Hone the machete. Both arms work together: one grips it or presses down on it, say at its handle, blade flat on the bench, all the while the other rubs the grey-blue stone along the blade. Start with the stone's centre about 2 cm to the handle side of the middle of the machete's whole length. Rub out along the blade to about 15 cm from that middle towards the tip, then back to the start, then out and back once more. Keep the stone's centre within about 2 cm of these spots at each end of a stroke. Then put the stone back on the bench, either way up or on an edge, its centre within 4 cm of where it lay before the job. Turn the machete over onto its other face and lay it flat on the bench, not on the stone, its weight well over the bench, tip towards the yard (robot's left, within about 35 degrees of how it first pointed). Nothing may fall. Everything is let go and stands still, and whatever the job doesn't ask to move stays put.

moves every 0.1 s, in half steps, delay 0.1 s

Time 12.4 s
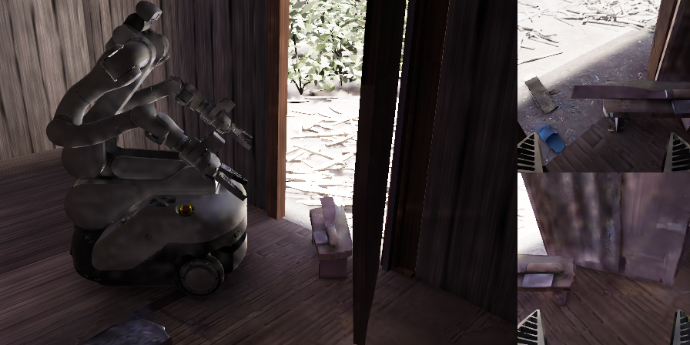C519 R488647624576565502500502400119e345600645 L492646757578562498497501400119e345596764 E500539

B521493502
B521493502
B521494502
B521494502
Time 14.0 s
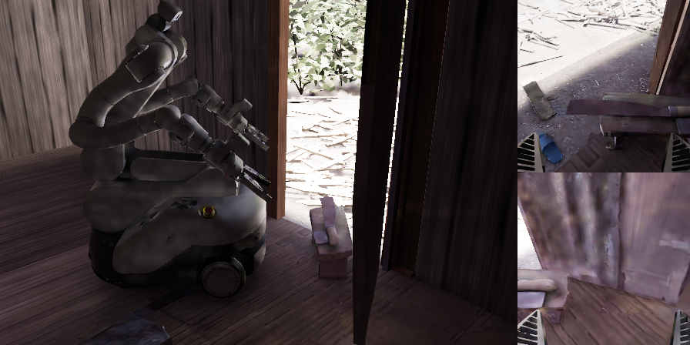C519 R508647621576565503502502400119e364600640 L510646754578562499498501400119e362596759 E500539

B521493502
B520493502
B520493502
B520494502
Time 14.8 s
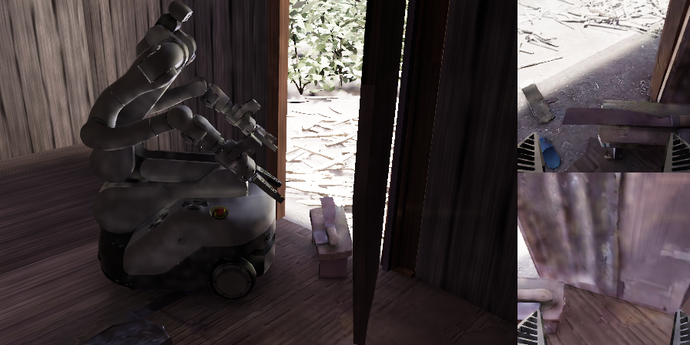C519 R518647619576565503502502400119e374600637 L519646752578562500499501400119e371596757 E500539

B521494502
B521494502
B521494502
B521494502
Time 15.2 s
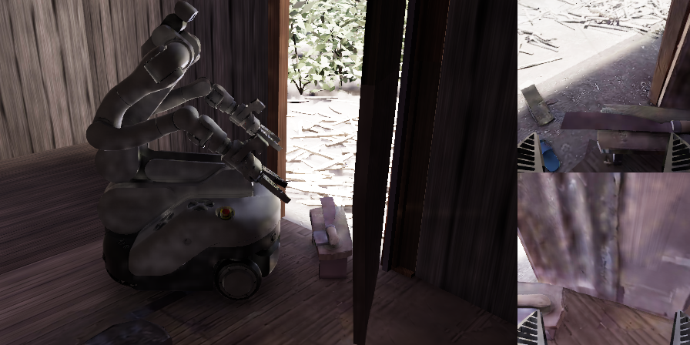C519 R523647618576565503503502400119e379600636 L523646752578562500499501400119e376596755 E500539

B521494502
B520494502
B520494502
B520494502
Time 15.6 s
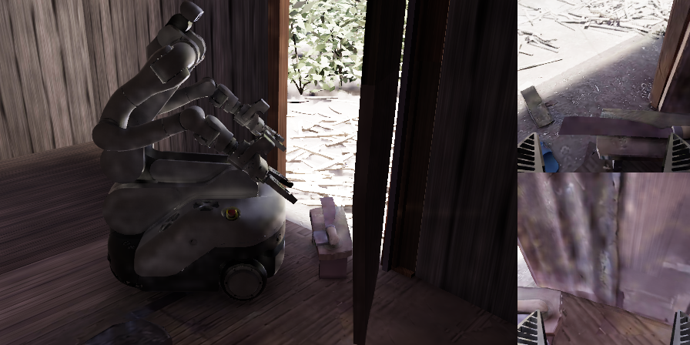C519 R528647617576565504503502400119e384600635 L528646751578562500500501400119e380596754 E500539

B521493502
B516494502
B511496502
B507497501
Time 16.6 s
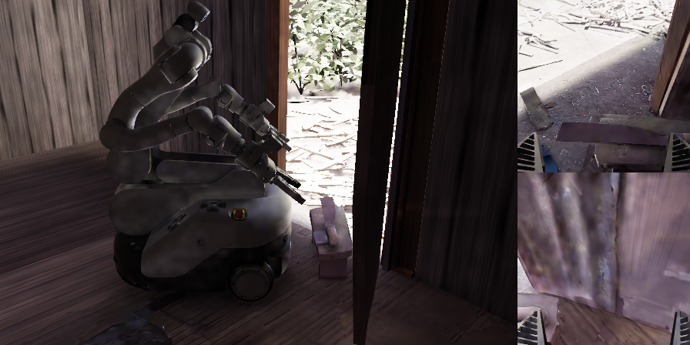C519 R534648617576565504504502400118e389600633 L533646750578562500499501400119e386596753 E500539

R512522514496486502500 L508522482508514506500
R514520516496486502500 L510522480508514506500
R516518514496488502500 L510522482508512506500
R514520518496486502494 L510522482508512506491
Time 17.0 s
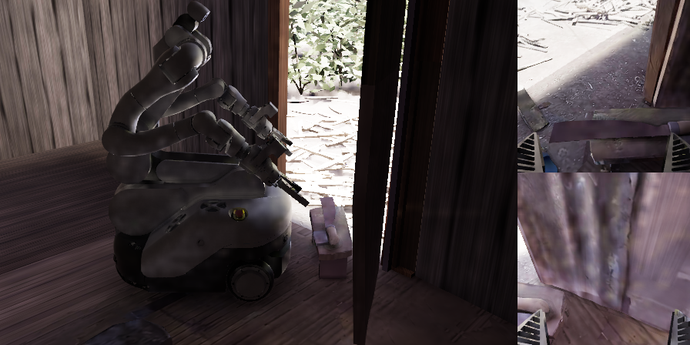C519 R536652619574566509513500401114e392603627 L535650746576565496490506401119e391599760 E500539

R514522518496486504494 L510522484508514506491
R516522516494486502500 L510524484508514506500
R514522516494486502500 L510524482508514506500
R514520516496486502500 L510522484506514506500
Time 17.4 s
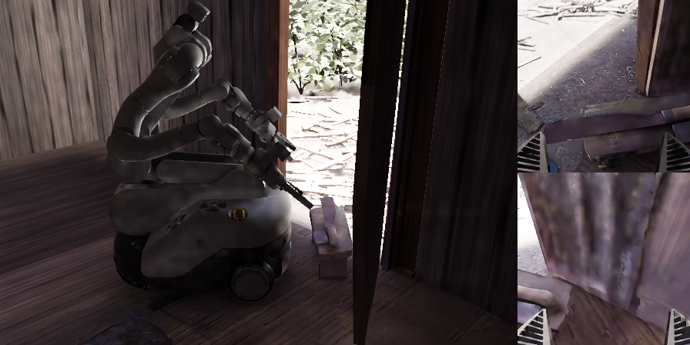C519 R538656623572568514522497402108e396606620 L537654742572569493481510402109e398602767 E500539

R516518516496486502494 L510522486508512504500
R516520516496486502494 L510522484508512504500
R516520516496486502500 L508522484508514506500
R516518516494486502500 L510522484508514506500
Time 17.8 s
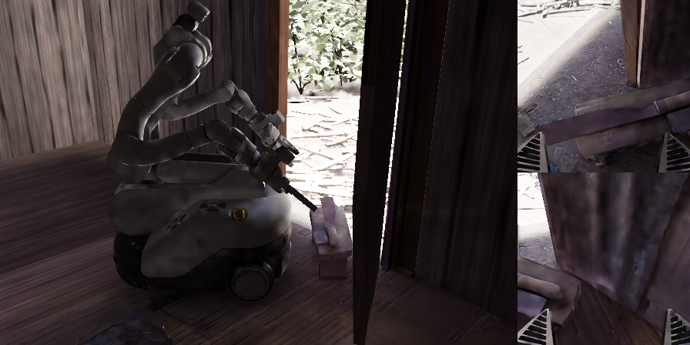C519 R541660626569570519531495405103e400608614 L539659738569571489471514405109e405603773 E500539

R516518516494488502500 L510522486508512506500
R514520514496488502494 L510522486508512506491
R514522514496486502494 L512520486508514506491
R516520516496486502500 L512520488508514504500
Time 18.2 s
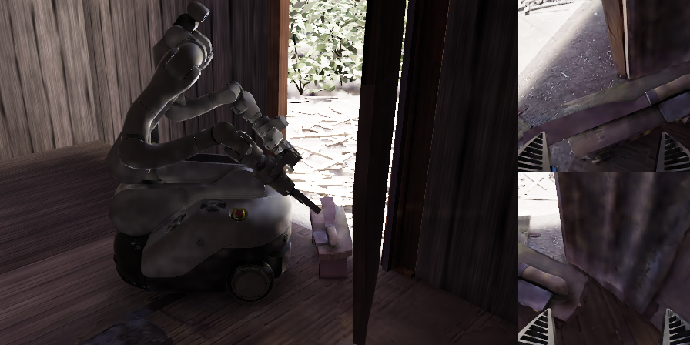C519 R544664629566572523540493409099e405610609 L540663734565575487462517409102e414604778 E500539

R516518516494486502500 L512520486508514504500
R516518514494486502500 L510522484508512506500
R516518512494486502494 L512520486508512506500
R518518512496488502494 L512520486508514506500
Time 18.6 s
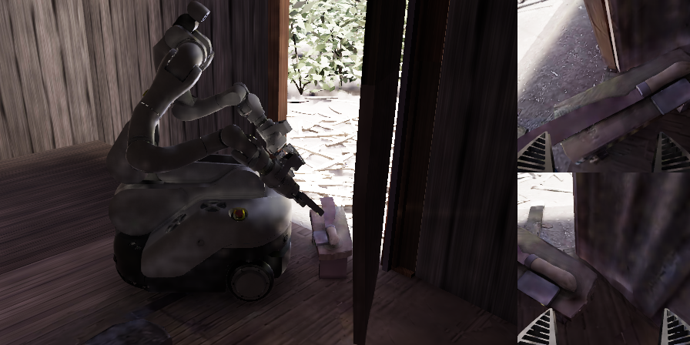C519 R546669633562574527549491413096e411611603 L542667731561578485453520414100e423604783 E500539

R518518512496488502500 L512520486508514506500
R518518514494486502500 L512520488508512504500
R516516514494486500500 L512520488508512504500
R518516512496486500494 L510520486508512506491e554486522
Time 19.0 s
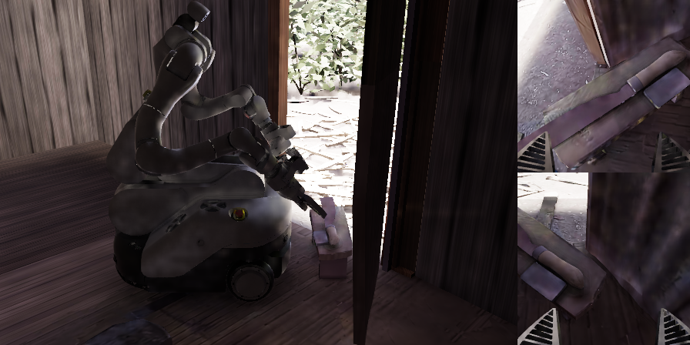C519 R549673636558576531557490418091e418612598 L544672727556581483444522420100e434604787 E500539

R516518512496486502494 L512520486508512506491
R518518512494488502500 L518518494510512504500
R520518514494488502500 L516518494510512504500
R520516510496486502500 L516516494510512504500
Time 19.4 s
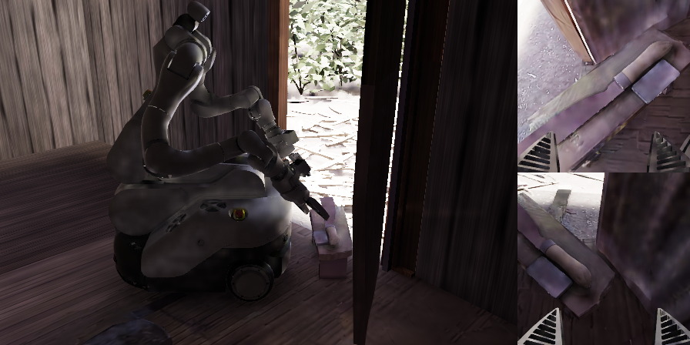C519 R551677640553578534564489424086e424612595 L545676722551584481436523427090e445600791 E500539

R520516508496486500494 L516516492510512504500e576468521
R518518512494488500494 L520516494510512504500e576468517
R518518512494488502500 L530510502512512502500
R520516510494486502500e544496480 L526512492508512502500
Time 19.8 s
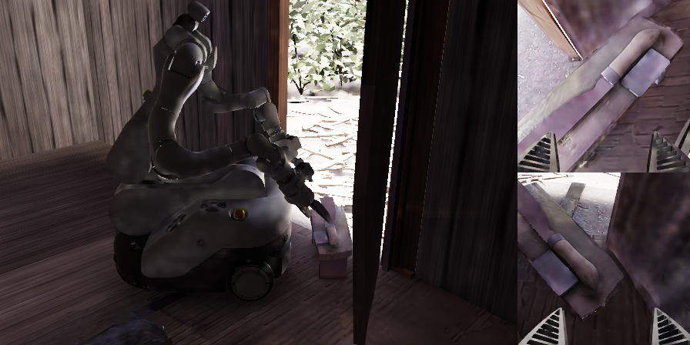C519 R554681643548580536571488431080e431612592 L546681719545587481428524435090e458596794 E500539

R522514508494486500500 L524510492508512502500
R520514510496488500495 L522512488508512502491
R520516512496488502495 L524512490508512502491
R520516510496486502500 L522514490508512504500
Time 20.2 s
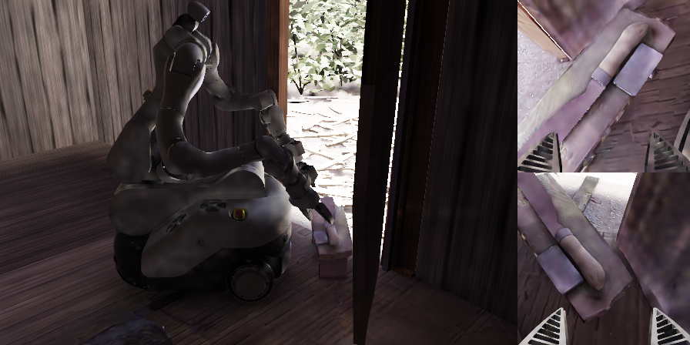C519 R556686647543582538578488439077e439612589 L548686715541590482421524444083e469593793 E500539

R524514508494486500500 L526512490508512502500
R522514508494488500500 L528508488508512502500
R524514510496488500493 L524510484506512502500e560472486
R524514510496488500493 L526510484506512502500e560470486
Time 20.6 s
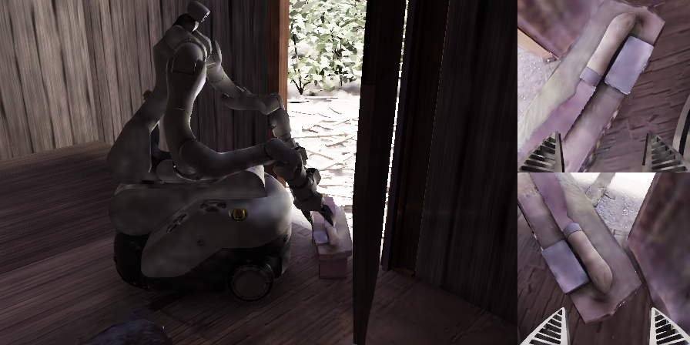C519 R559690650538583540584487447074e446611588 L549690712535592483415523453080e479590790 E500539

R522514510494488500500 L534508490508512500500
R522514510494488500500 L530508484508512502500
R522514510496488500500 L524508482506512502500
R524514510496488500495 L526508482506512502491
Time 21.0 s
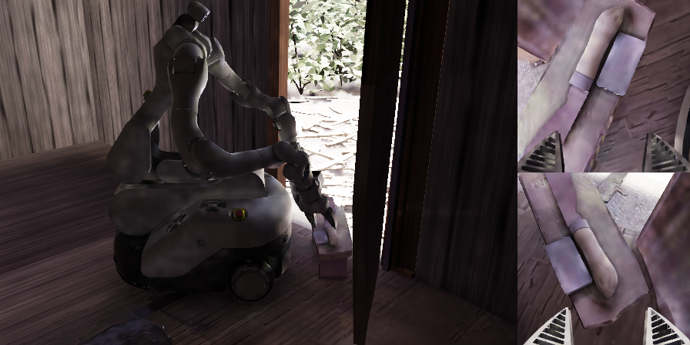C519 R561694653533585540588487455068e453611589 L551694709530594485410523462080e490586786 E500539

R522514514496486502495 L524512482506512502491
R524514516496486502500 L526510480506512502500
R526512514496488500500 L522512480506512504500e552470466
R524512514496488500500 L522510480506512502500e550468464
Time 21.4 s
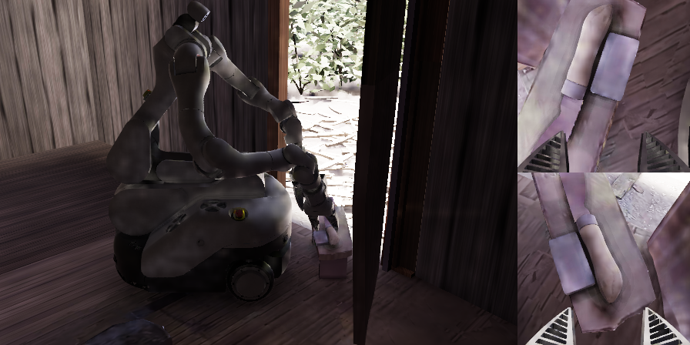C519 R564698655528587541592488463064e460611590 L553698707526596487407521470071e497584781 E500539

R522514516496488500494 L532506480506512500500
R522512514496488500494 L526508478506512502500
R520510514498488500500 L522508480506512502500
R520510514498490500500 L520508482504512502500
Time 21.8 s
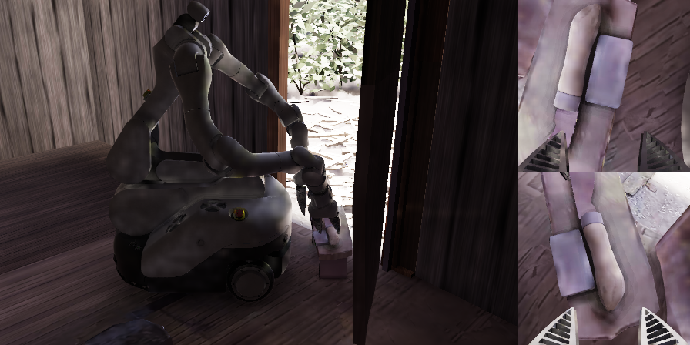C519 R567702659523589541595488473058e467611594 L555702703521597489404519481071e507579773 E500539

R516510512496492502500 L518508484504510502500
R514508512498492502500 L516506486504508502500
R514504510498494500500 L512506488504506500500
R512506508498494500494 L512506490502506500492
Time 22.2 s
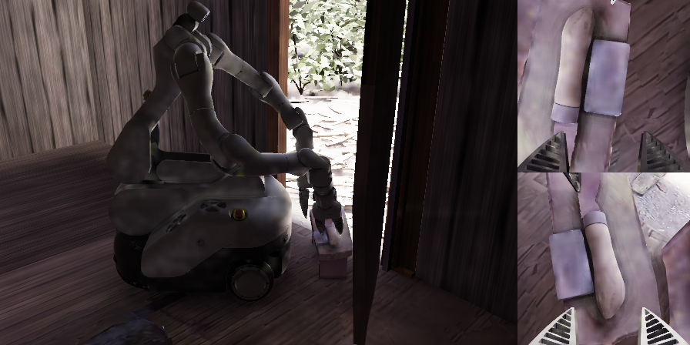C519 R569705661519590540597489479058e473610597 L557705700518598491402517487071e511576767 E500539

R510506508498494500494 L508506490502506502492
R510504508498494500500 L510504492504506502500e518484474
R508504508498494500500 L510504490504506500500e518484474
R508504508498494500500 L514502490502504500500
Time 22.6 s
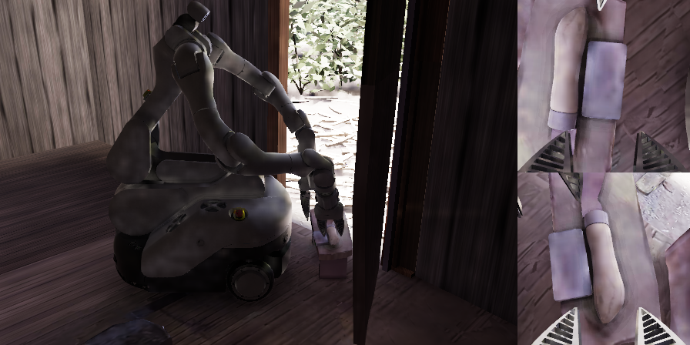C519 R570706662517590540598489483052e476610599 L558707699516598493402515492062e514575762 E500539

R508504506 L510502492502504500500
R508504506500496500500 L506504494502504502500
R506506506500494500500 L506504492502504500500
R506504506 L508502494502504500500
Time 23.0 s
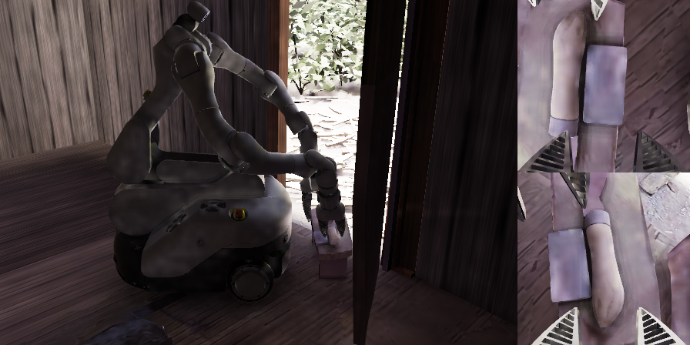C519 R571708663515590540598490486052e478610600 L559708697515599494401514495062e515574758 E500539

R508502506498496500500 L506504494502504502500
R506504506 L510504494502504500500
R508504506498496500500 L508504494502506500500
R506504506498494500500 L504504494
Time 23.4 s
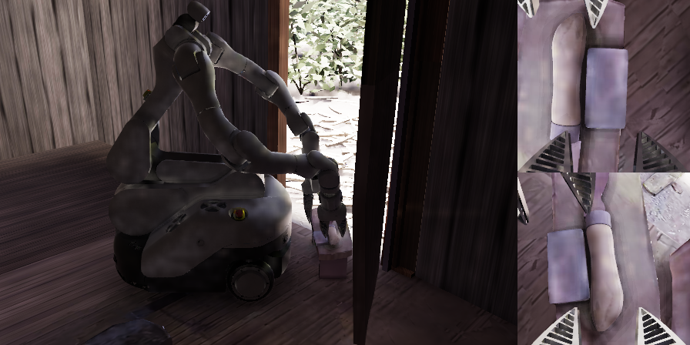C519 R572709664514591539599490488052e480610602 L559709696514599495401513498062e517573755 E500539

R508502506 L508502494502504500500
R508504506498496500500 L506504496
R504504504 L506502496502504500500
R504498504 L504502498
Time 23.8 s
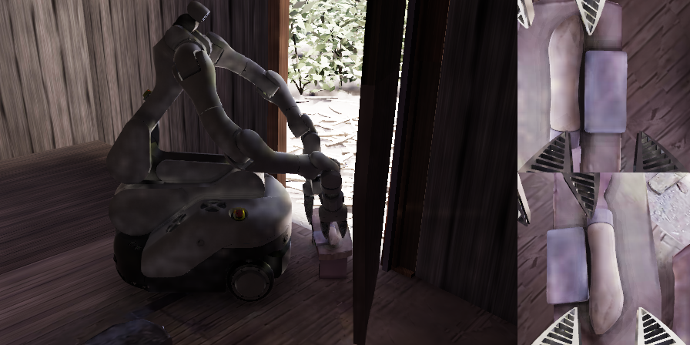C519 R573710665513591539599490491052e482609604 L560710695513599495401513500062e517573753 E500539

L506498498
L504498500
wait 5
R500512504
R500522508502500502500
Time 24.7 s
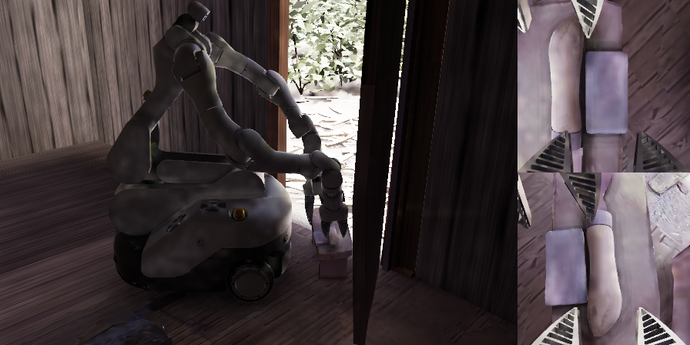C519 R573710666512591538599490492052e482609605 L560710695513599496401513501062e517573752 E500539

R500520510
R504518512
R504522514
R504518512
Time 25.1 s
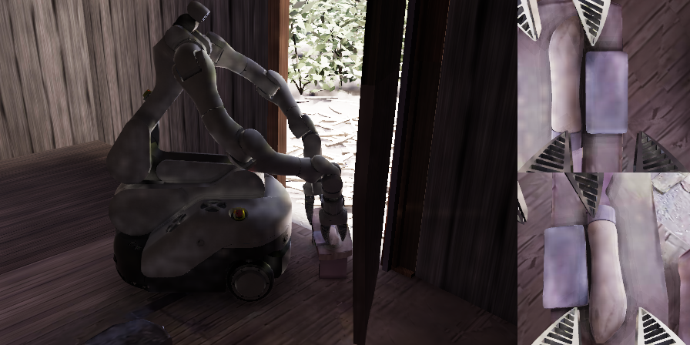C519 R573715667512591539599491492052e483610608 L560710695513599496401513501062e518573752 E500539

R504512510
R504508506
R502504504502500500475
R502502502502500500475
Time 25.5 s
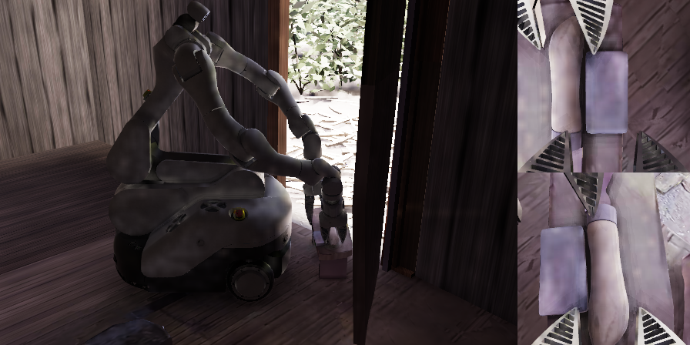C519 R573717669511591539599491492045e484610611 L560710695513599496401513501062e518573752 E500539

R502500500500500500490
R502498502500500500492
R502498502500500500492
R502500500500502500492
R504498496500500500490 L500506492
R508498492 L500510484
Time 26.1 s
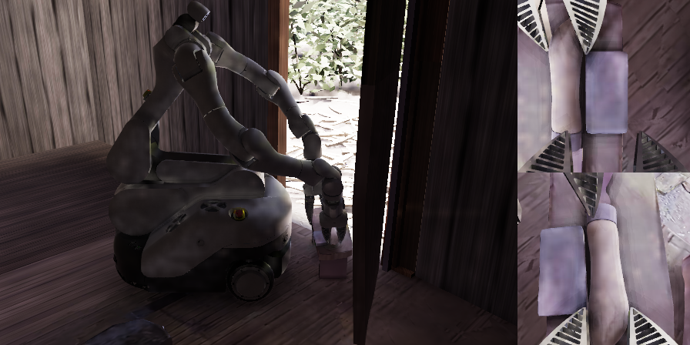C519 R573717669511591540599491492037e485610611 L561710695513599496401513501062e518573751 E500539

R510498492500498500490 L496512480
R510498494 L496510480
R510496494500496500490 L498510482
R508496494 L498508484
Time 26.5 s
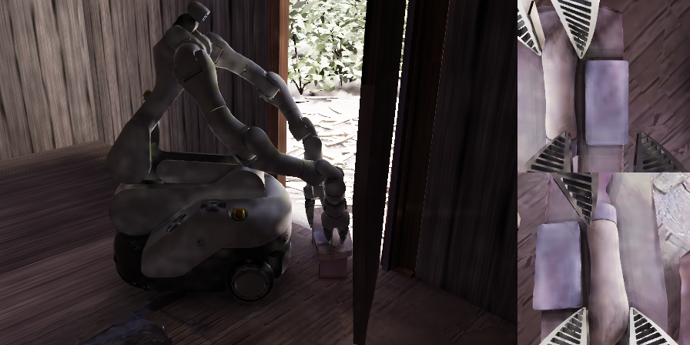C519 R575717667511591539599491493037e486609612 L561712692513599496401513501062e517574748 E500539

R506496496 L498506486
R506498498 L498506486498498500500
R506500498 L498506488
R506500496500498500490 L498506488
